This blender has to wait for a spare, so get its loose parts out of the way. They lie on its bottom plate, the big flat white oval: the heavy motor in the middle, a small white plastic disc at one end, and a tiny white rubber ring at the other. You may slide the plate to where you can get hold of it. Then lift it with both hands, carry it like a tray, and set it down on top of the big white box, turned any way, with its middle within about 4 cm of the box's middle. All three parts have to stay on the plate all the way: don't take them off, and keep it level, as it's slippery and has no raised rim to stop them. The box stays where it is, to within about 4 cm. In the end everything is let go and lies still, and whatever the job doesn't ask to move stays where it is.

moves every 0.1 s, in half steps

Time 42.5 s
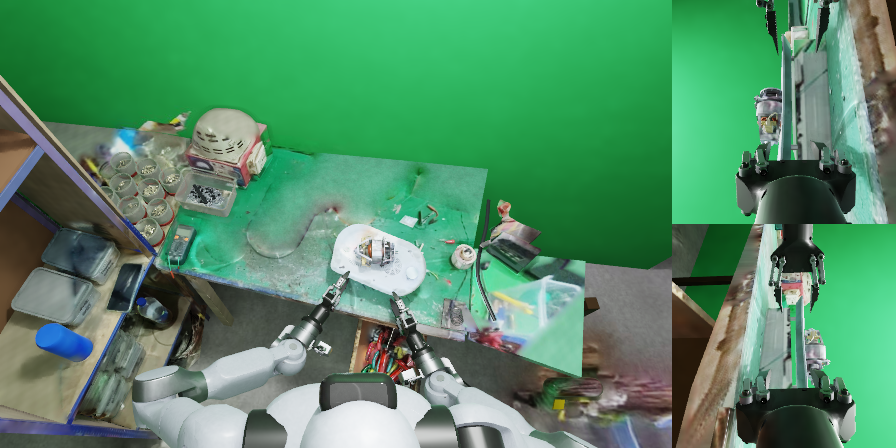C561 R549804357461502592500400502061e631747239 L515801372558501581500600499061e399757278

R525484452 L462504448
R518488467 L474506464e479494461
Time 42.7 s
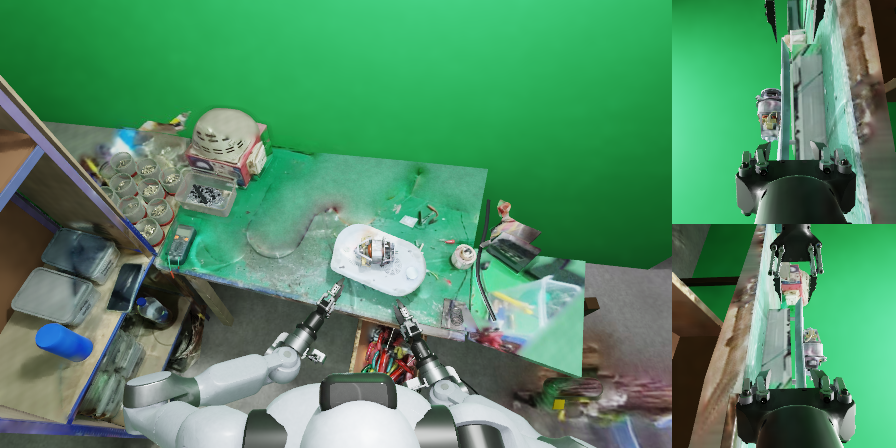C561 R551805351461502592500400502061e633744237 L512802367558501581500600499061e396756275

R514482475 L482498471e485498463
R514476477506502500500 L478494473
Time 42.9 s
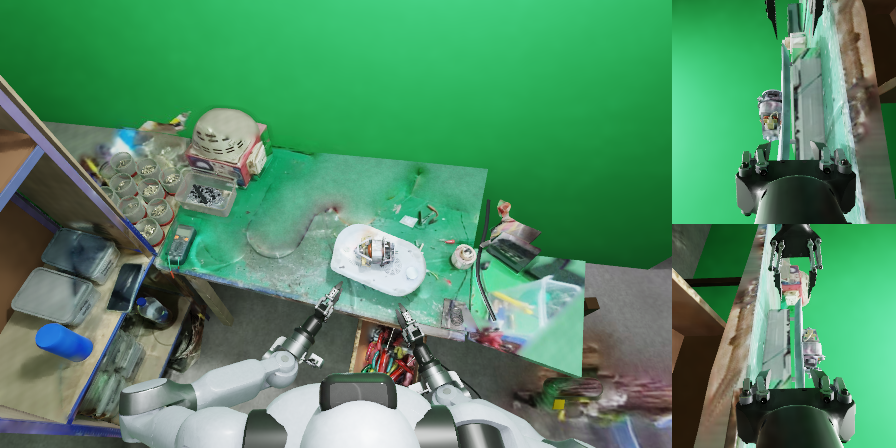C561 R552804348462502592500400502061e634742236 L510801364558501581500600499061e395756272

R512478477 L478496473
R511478483 L483496479
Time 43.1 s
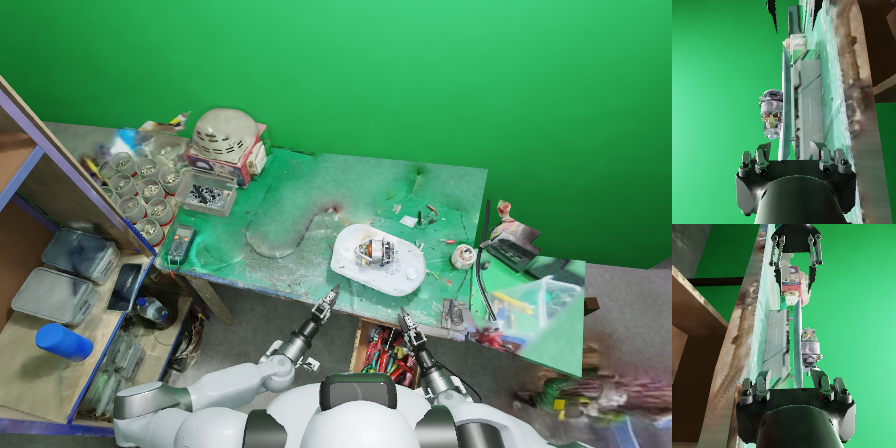C561 R553804345462502592500400502061e635740235 L508801362558501581500600499061e393754270

R509478489 L487496483
R506480500 L491498491
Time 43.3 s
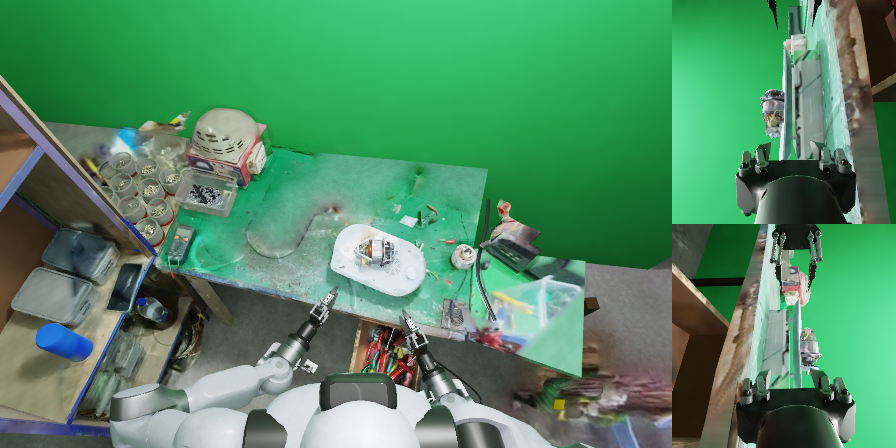C561 R554803343462502592500400502061e636739235 L507800360558501581500600499061e392753269

R506472498 L491490489e492498474
R509462489 L487480483e486492469
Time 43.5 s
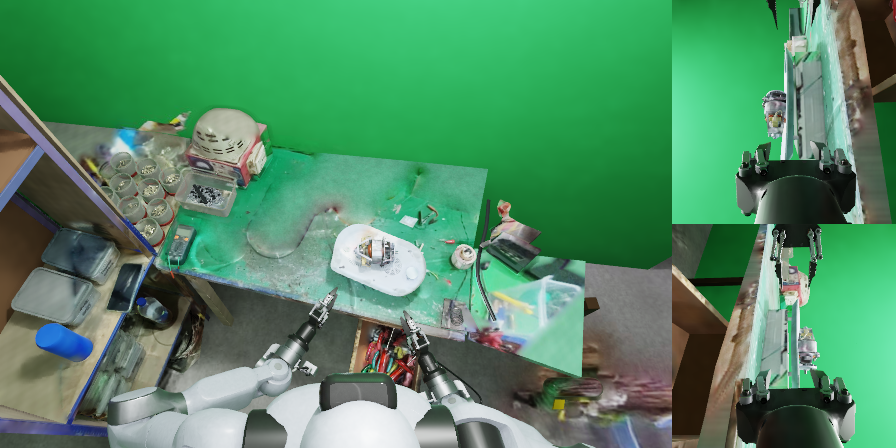C561 R555802342462502592500400502061e636737235 L506799359558501581500600499061e391753267

R506468494 L487486489
R500478504 L496496498
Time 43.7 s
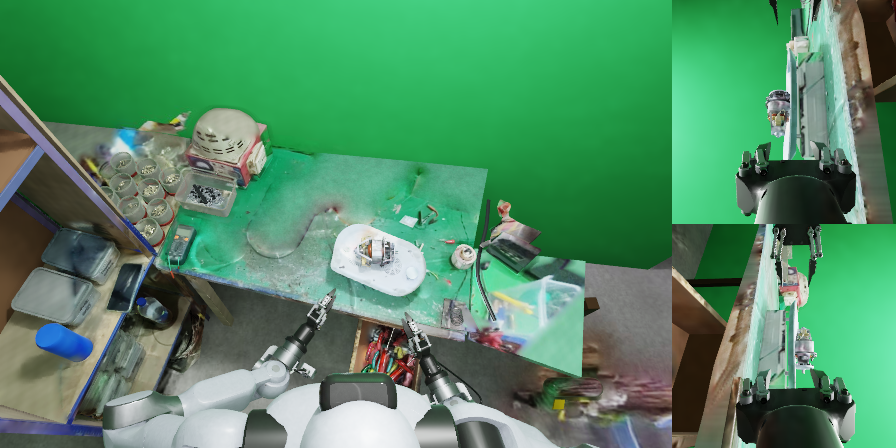C561 R555801341462502592500400502061e637735234 L506797358558501581500600499061e390752265

R501482508
R501482508
R501482508
R501482508
R501484508
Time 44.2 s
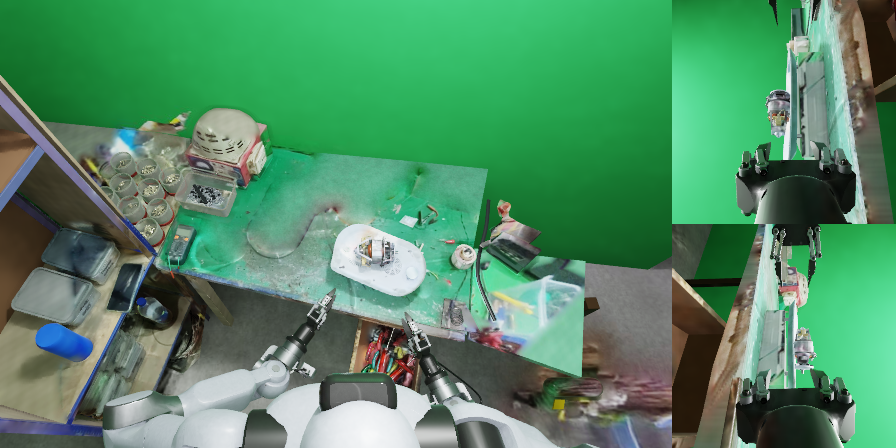C561 R555800341462501592500400502061e637735234 L506797358558501581500600499061e390752265

R503484508
R500488506
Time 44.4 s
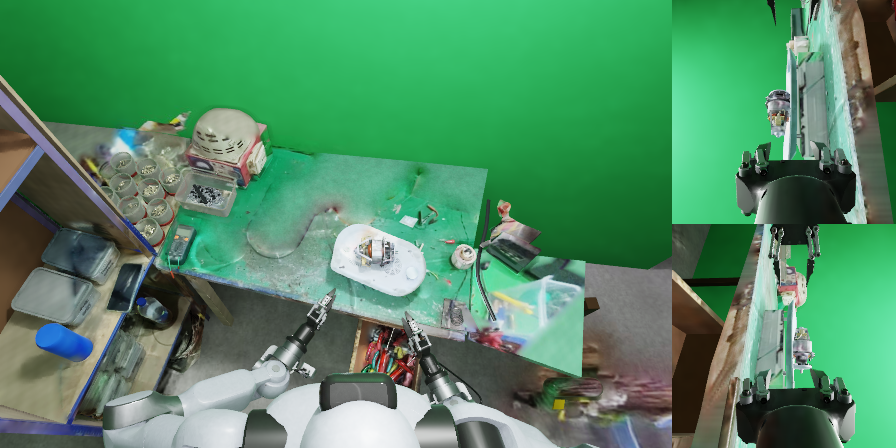C561 R555800341462501593500400501061e637735234 L506797358558501581500600499061e390752265

R500488506
R500490506
R500490506
R500490506
R500490506
R500490506
R500492504
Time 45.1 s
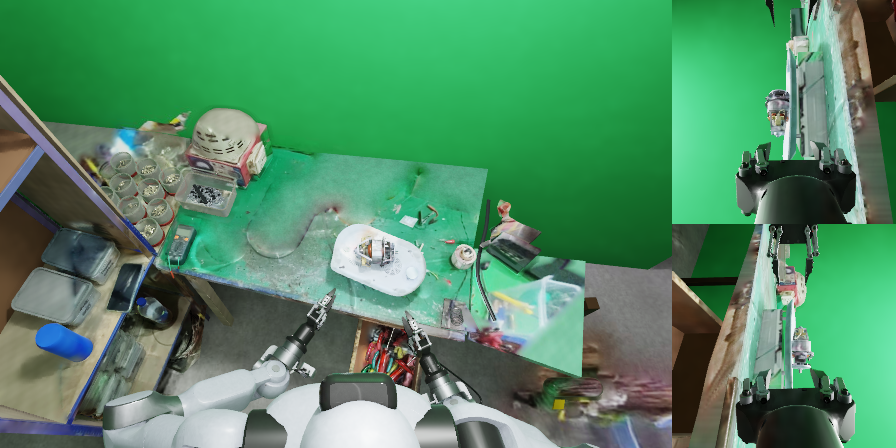C561 R555799342462500593500400500061e637735235 L506798358558501581500600499061e390752265

R500494502
R500496502
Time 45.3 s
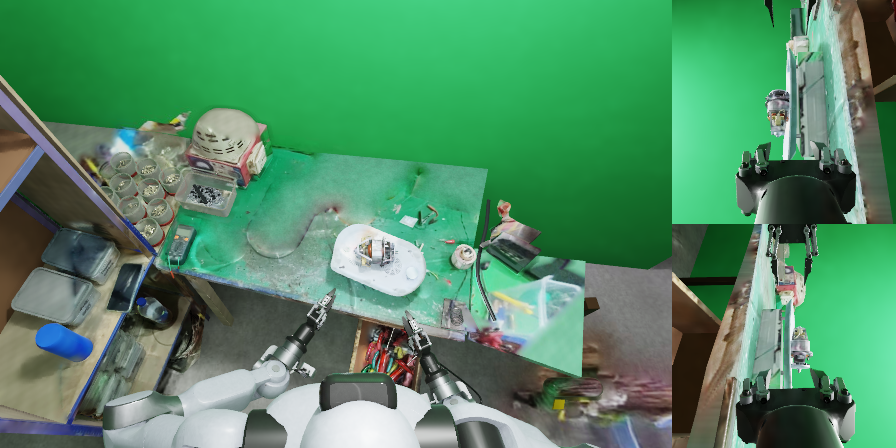C561 R555799342462500593500400500061e637735235 L506798358558501581500600499061e390752265

hold
hold
